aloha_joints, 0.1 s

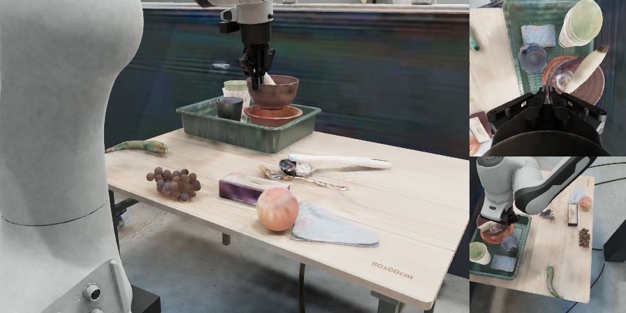R joints -7 36 19 -92 -18 132 -104, 712 115 160, 13 -1 -99, 97 -20 13, 7. Camera -266 -377 363, 81 47 -35, 50 -87 0
[-0.115, 0.622, 0.339, -1.606, -0.306, 2.305, -1.809, 0.08]

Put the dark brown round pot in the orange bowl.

[-0.099, 0.655, 0.330, -1.560, -0.327, 2.290, -1.808, 0.00]
